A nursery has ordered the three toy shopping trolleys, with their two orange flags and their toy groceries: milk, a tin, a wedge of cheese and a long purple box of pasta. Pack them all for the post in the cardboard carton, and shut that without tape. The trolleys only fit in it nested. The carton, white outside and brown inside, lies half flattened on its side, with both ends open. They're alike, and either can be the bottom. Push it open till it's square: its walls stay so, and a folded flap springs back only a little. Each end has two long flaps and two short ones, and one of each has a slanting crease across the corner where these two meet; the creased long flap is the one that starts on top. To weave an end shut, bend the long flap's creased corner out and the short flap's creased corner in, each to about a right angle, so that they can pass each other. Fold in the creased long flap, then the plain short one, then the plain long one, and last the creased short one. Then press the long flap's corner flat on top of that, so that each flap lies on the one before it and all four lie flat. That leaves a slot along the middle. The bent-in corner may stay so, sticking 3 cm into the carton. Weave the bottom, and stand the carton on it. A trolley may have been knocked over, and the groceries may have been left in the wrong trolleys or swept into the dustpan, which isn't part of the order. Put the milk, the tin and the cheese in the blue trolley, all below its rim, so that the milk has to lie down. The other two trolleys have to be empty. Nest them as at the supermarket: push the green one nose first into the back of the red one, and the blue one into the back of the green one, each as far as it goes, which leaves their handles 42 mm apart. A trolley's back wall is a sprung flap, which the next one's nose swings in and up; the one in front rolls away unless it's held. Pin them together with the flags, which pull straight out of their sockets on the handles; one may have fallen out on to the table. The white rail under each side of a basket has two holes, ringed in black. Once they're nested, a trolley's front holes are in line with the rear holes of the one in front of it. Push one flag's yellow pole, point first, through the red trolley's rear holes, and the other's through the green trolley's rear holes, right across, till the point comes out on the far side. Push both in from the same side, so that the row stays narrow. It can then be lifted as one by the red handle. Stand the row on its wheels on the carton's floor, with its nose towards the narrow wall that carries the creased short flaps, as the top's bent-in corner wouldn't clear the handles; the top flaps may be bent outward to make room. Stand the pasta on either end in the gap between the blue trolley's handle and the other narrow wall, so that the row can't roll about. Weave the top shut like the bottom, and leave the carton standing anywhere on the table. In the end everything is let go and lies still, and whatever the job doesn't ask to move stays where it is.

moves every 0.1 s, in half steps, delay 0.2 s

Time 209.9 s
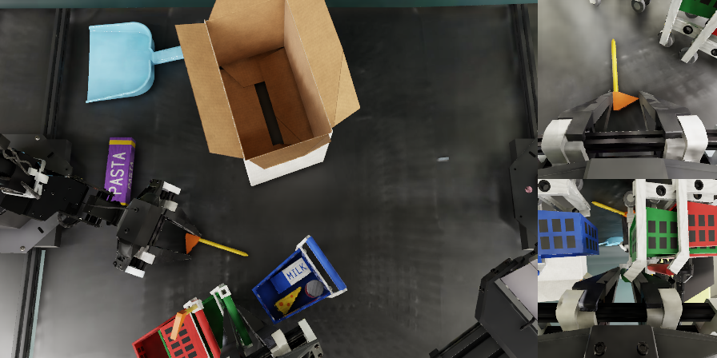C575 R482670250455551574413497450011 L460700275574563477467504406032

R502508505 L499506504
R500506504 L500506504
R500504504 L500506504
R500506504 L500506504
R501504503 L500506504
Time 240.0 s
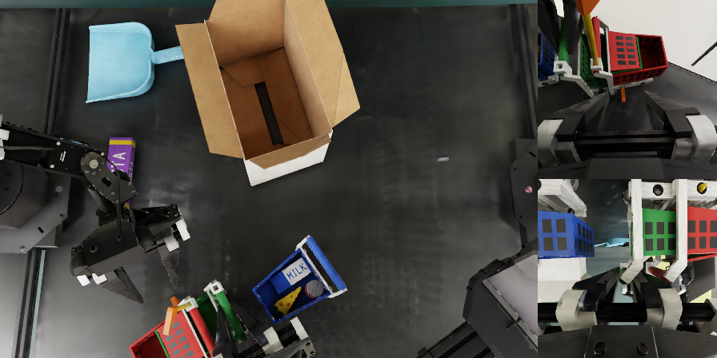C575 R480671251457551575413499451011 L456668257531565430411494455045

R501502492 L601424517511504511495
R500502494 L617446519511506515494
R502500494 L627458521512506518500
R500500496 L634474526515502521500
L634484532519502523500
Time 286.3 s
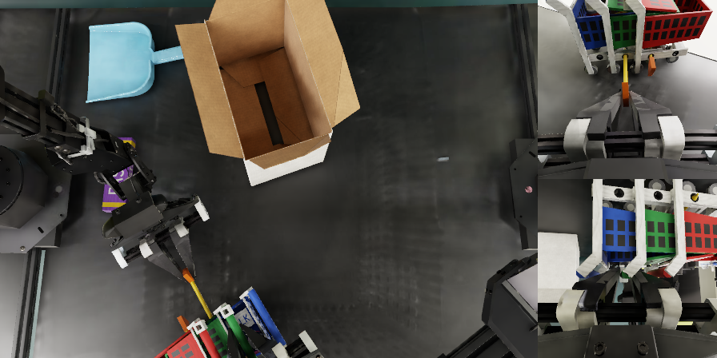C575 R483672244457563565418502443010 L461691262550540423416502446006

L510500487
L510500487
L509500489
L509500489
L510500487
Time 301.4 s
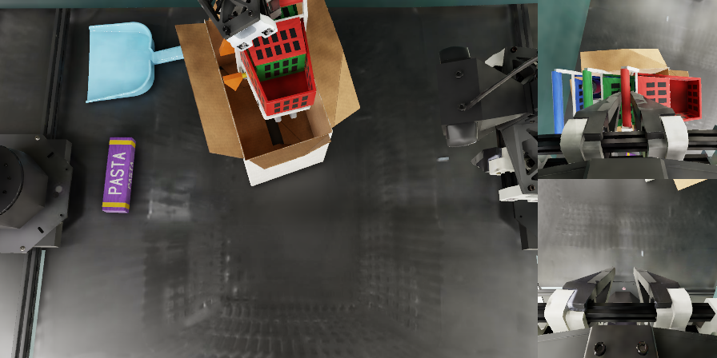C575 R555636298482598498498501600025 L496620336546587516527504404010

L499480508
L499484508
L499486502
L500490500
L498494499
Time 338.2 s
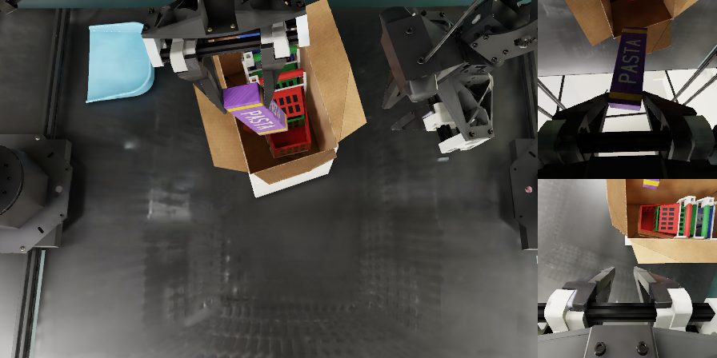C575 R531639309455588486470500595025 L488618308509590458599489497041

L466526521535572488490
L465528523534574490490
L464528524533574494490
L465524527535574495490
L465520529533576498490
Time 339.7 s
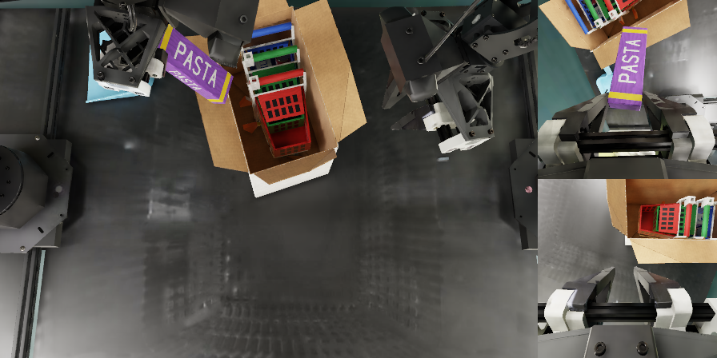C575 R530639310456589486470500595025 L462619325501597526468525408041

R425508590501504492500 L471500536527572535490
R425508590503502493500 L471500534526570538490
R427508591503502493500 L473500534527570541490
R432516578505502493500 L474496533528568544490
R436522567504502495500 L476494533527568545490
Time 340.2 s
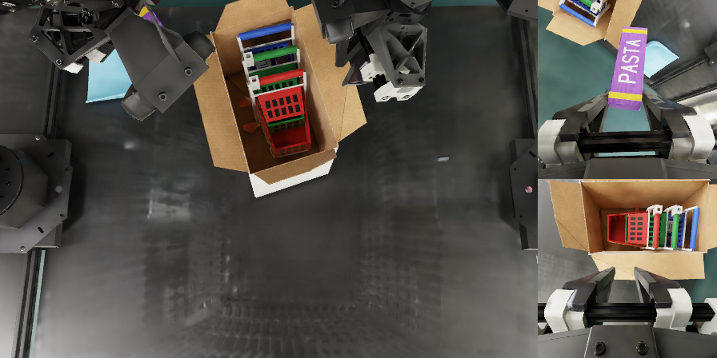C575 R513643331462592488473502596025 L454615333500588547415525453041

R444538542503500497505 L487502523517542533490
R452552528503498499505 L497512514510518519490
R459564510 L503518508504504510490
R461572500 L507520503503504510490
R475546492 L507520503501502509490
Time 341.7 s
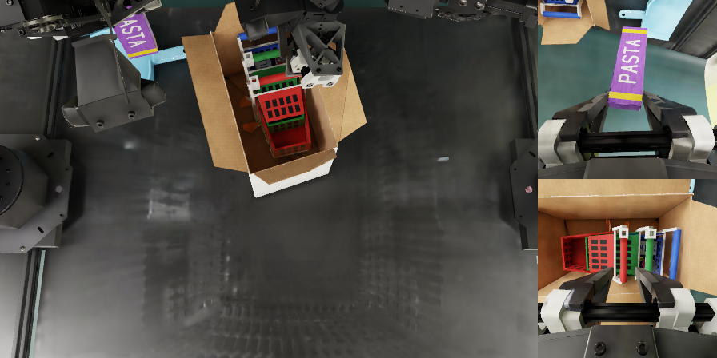C575 R499661338465593489474501596029 L452614337498583555403513477041

R500492500
R500492500
R500494500
hold
hold
hold
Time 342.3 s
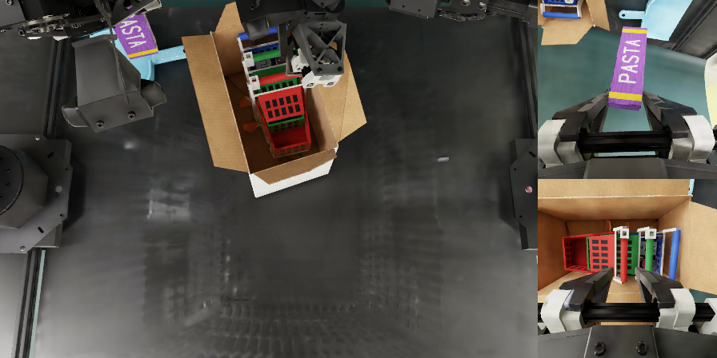C575 R500660338464593490474501596029 L452614337498583555403513477041

R494526500
R488546497499502502500
R484558496
R485564494
R487560495
R487556495
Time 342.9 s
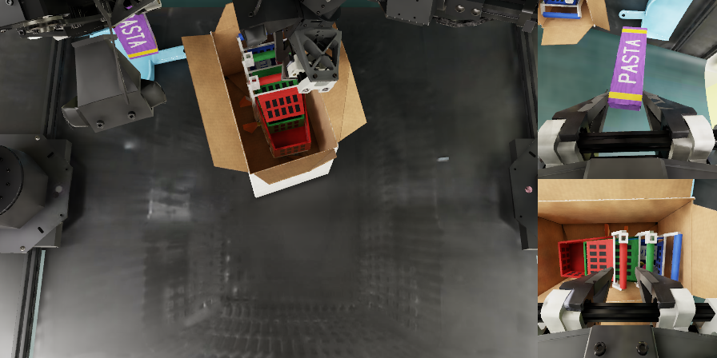C575 R497665338462592490474499597029 L452614337498583555403513477041

R493542497
R496532499
R500524500498500495490
R504522501498500495490
R502512501499500497487
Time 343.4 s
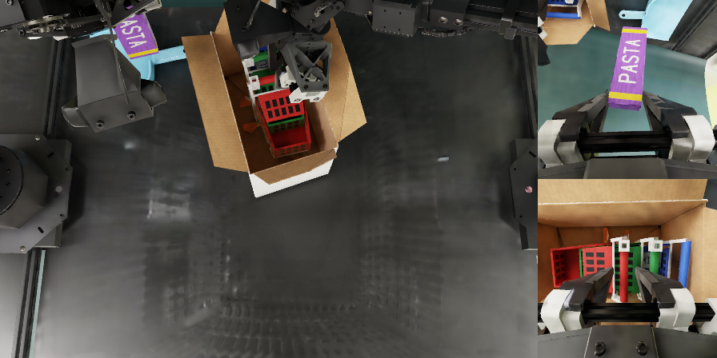C575 R495670337463592490474500597026 L452614337498583555403513477041

R500506500500500500492
R499504502
hold
hold
hold
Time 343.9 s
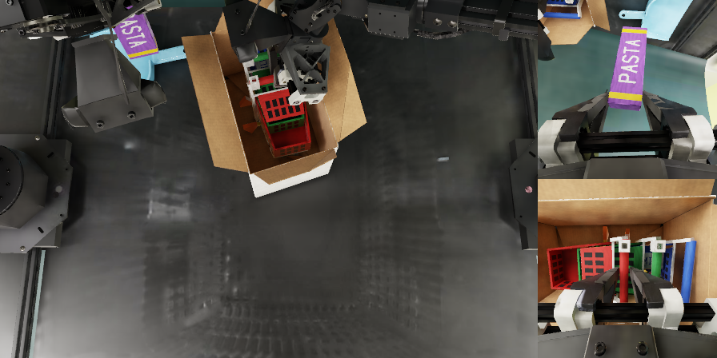C575 R495672337464593490474501597013 L452614337498583555403513477041

R501500503500500500495
R502500501500500500495
hold
hold
hold
hold
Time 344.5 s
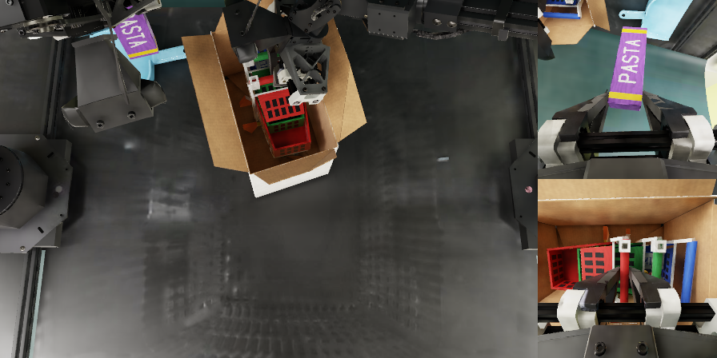C575 R495672337463592489474501597009 L452614337498583555403513477041

R500500500500500500490
R500498500500500500490
R500498500500500500491
hold
R500486500
R501476498
R499462497
R494450498
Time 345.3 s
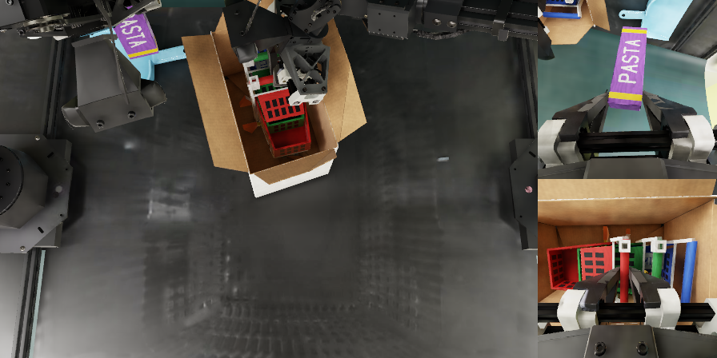C575 R496672337464593489474501596009 L452614337498583555403513477041

R488440502
R486432503504502506491
R486438503503502508491
R486446503504500510491
R485452505504502510491
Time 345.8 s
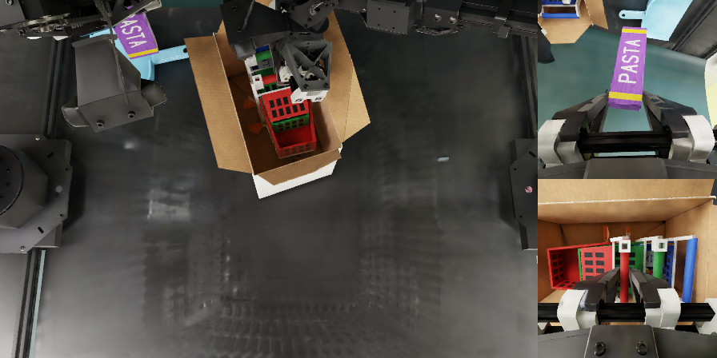C575 R497669337468594488474504596009 L452614337498583555403513477041

R486454503504502510491
R486454503504502510491
R486454503504500510491
R488464504503500508491
R492480503
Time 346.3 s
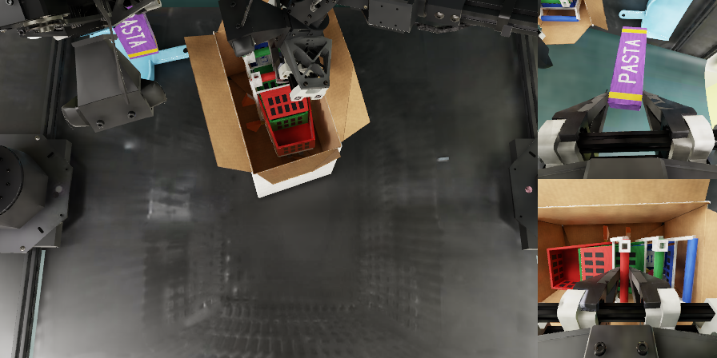C575 R496665337466593489474502597009 L452614337498583555403513477041

R497492501
hold
hold
hold
hold
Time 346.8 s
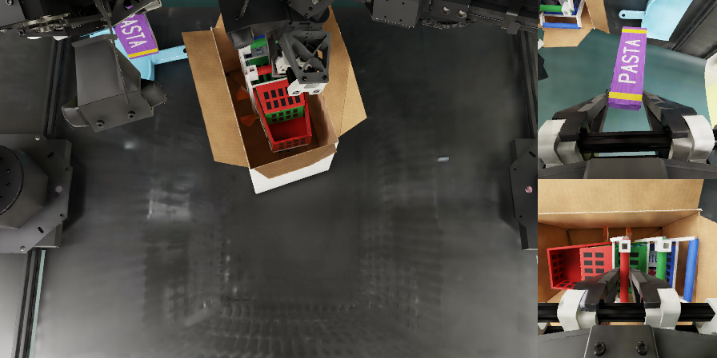C575 R495663337464593490474501597009 L452614337498583555403513477041

hold
R502500494
R504500484499498502491
R506500479
R509506473497496501491
R511512472498494499491
R512514470498494499491
R510514480
R509514489
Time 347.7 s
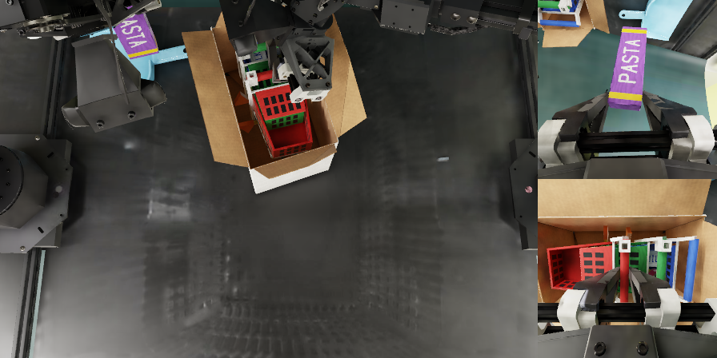C575 R495661333462592489472500596009 L452615337498583555403513477041

R509526495
R508538497
R509546495
R508550497
R509546495498498495491
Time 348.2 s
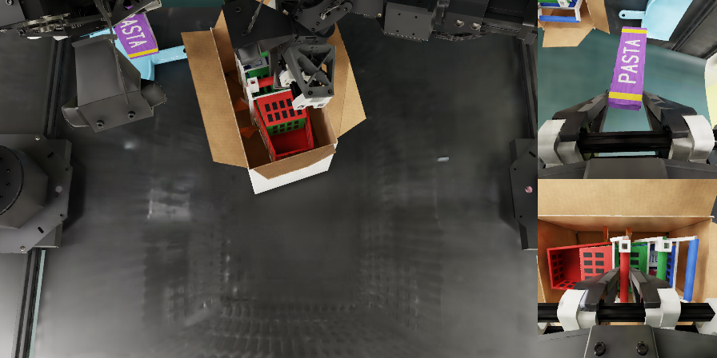C575 R495663332461591489472499596009 L452615337498583555403513477041

R508546497496498494491
R508548497496498494491
R510552496497500492491
R510554497497500492491
R510556497497500492491
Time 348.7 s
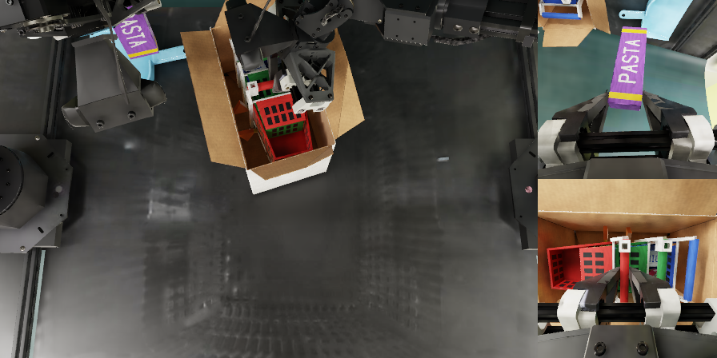C575 R495665332459591489471498596009 L452615337498583555403513477041

R510552496497498492491
R510544496497498492491
R510540496497498492491
R510538496497498492514
R510538496497500492500
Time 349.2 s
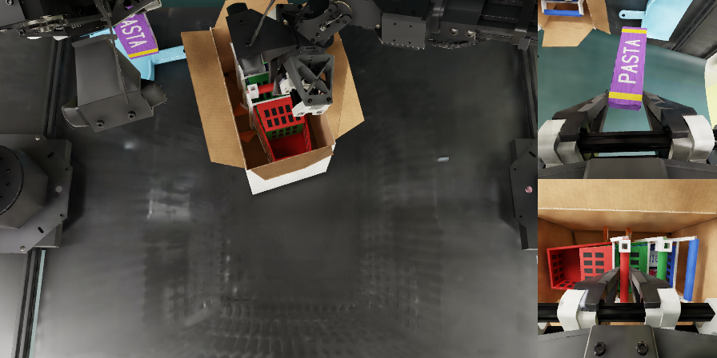C575 R495667332459591489471498596010 L452615337498583555403513477041

R512540496497500490510
R510534496497498492500
R508524497498498495500
R505514498
R504506501
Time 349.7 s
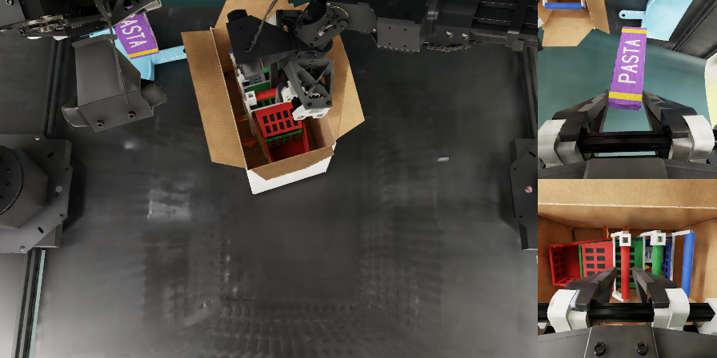C575 R496672331462592488471501596021 L452615337498583555403513477041

hold
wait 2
R510482502
R517462505
R520432508
R519404512
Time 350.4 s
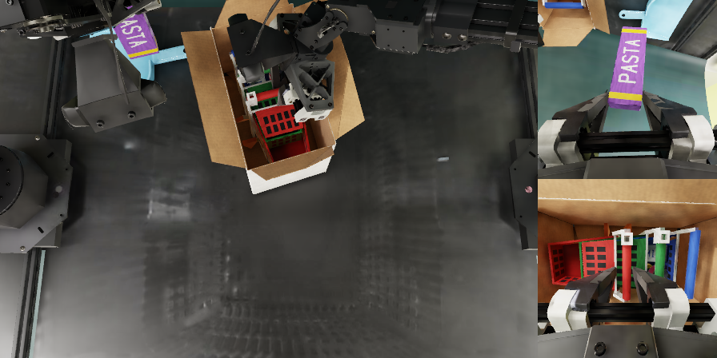C575 R498671330465593486469503595021 L452615337498583555403513477041

R511414515502504505500
R506408517503504508500
R508400518503506508500
R508402518504506510500
R522410520501508518500
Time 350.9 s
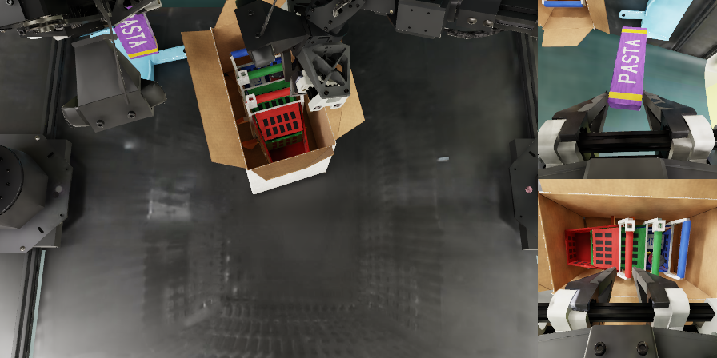C575 R502659330466593486469504595021 L452615337498583555403513477041

R537418521501512524500
R547438523500516526490 L525502512
R552460521498516525490 L553504524499500502490
R549474518498514525494 L572504531499500502490
R551480518498514527495 L578504531499500502490
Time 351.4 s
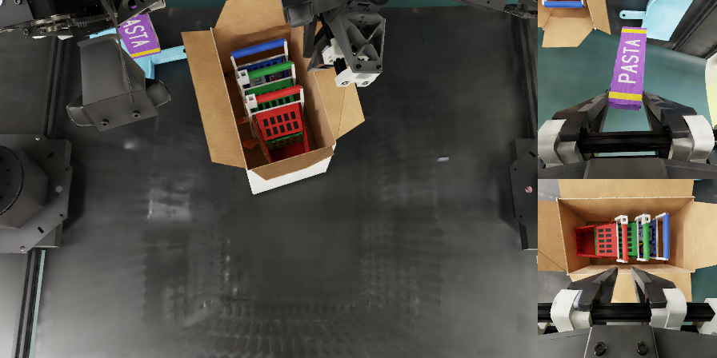C575 R510647333452587488477500597012 L457616339496583555403511477041

R553482519498516527500 L580504532
R553486519496518526500 L580504532499500502490
R553488519496518526493 L577506533
R553488519496516526494 L575508533
R553490519496518526500 L573508532500498500490
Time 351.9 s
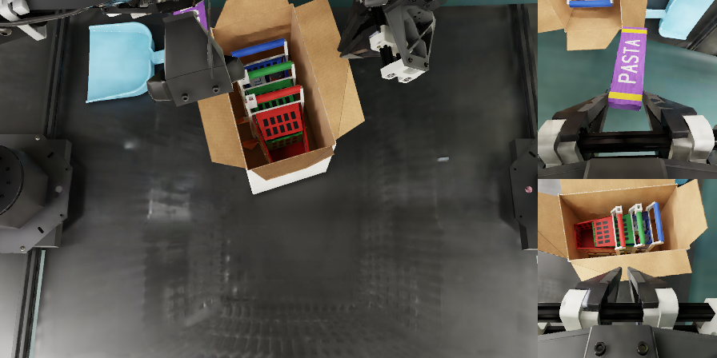C575 R520645336437577491485499599000 L473618346494584554403508477041

R533492513498514516500 L569514532
R513492510499508508500 L563520530501498498490
R501494503 L543514522
R500496504 L526516515500498494490
R500496504 L516518513501498492490
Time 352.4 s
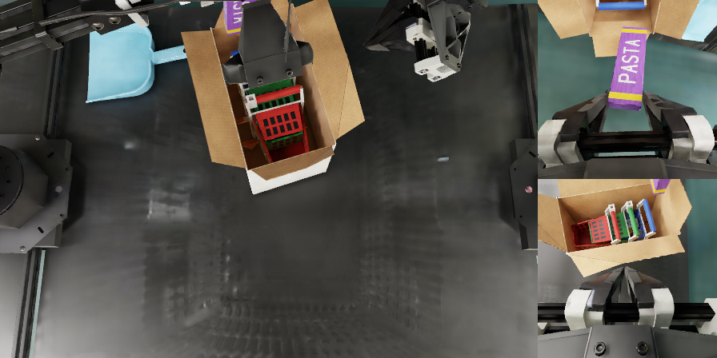C575 R527644337429570494491499600000 L487625352491584554403506476041

R500496504 L514522512503498493490
R500496504 L508516507
R500498504 L504516506
L500512504
L500514506500500496490
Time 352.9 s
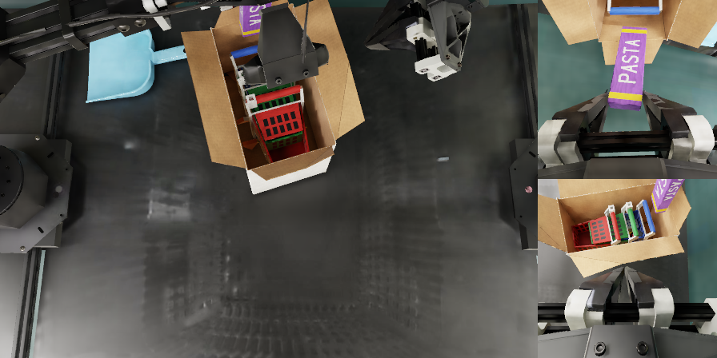C575 R527644338429570494492499600000 L490630354493584554403508476041

L500512506
L498510506
L499504504
L499506502
hold
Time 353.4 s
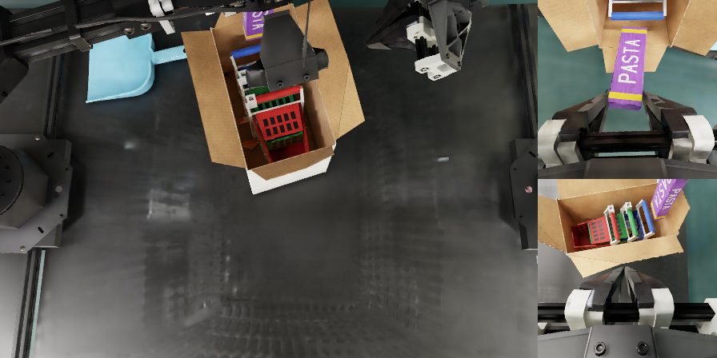C575 R527644338428570495492500600000 L491634355494584554403508476041

L498496499
L498492499
L498490499
L498492499
L497490501
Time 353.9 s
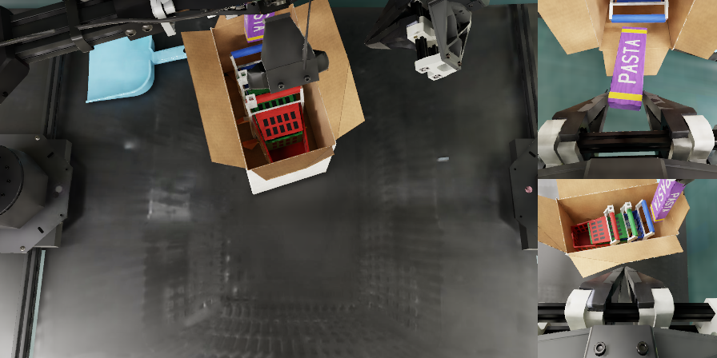C575 R527644338428570495492499600000 L491636355494584554403509476041

L497490501
L497490501
L498490499
L498492499
L498494499
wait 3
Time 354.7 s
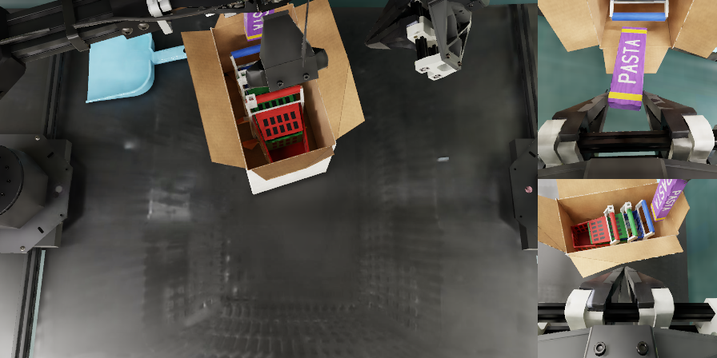C575 R527644338428570495492499600000 L490635355495584554403510476041

hold
L497512507501498498490
L497522514499496497490
L497536514
L496544509
L499562504499500497490
L500572500
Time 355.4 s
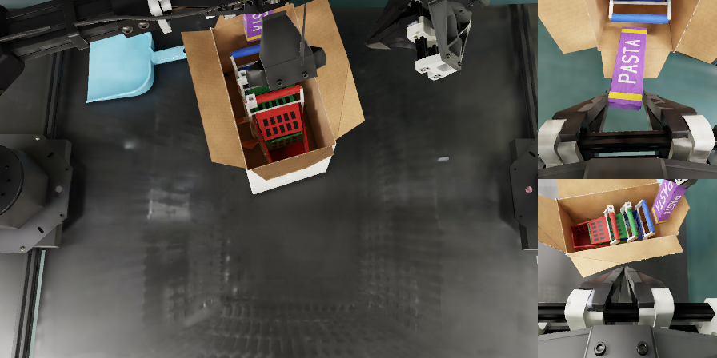C575 R527644338428570495492499600000 L490641357495584554404511474041

L499580502
L499576504
L499556504
L499552504
L499554504499502502490
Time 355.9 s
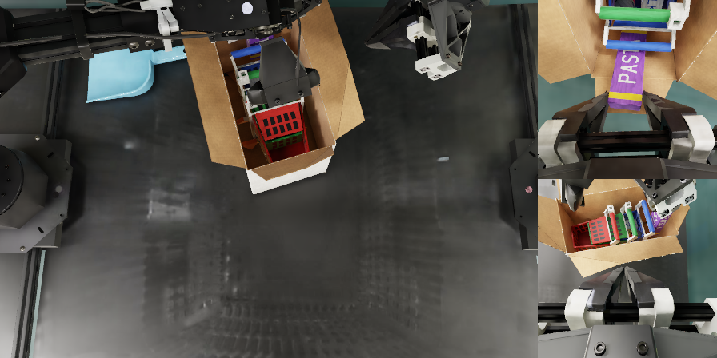C575 R527644338428570495492499600000 L489654357497584553405514474041

L501556503
L500552504
L501550503
L501544503
L501542503
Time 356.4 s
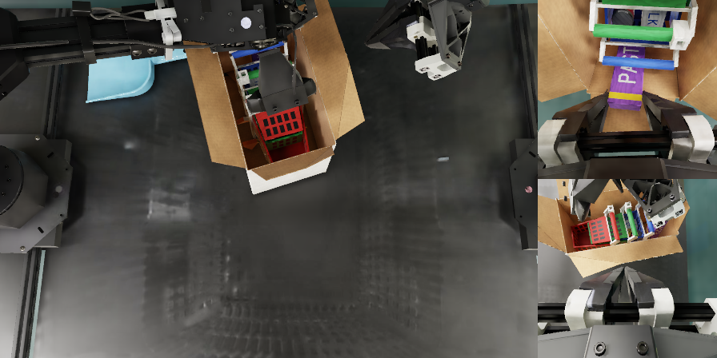C575 R527644338428570495492499600000 L489661357499584553405515474041

L499534502
L501534503
L499536502
L501538503
L501532503
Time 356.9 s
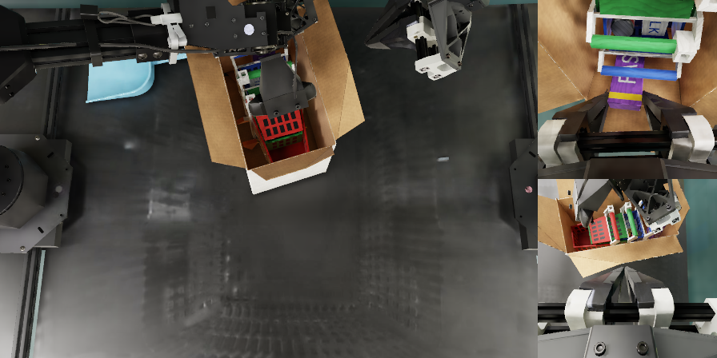C575 R527644338428570495492499600000 L490664358499584553405515474041

L499526502
L500522500500500504506
L497522501
L497522501
L500520500
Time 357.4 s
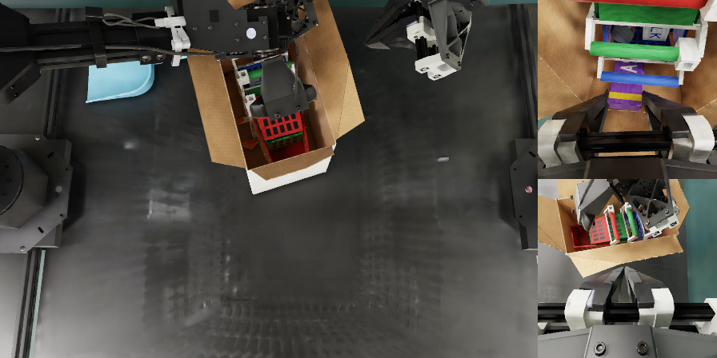C575 R527644338428570495492499600000 L490666358499584554405515474041

L500514500
L500508500499500502514
hold
L500502500500500500496
L500502500500500500490
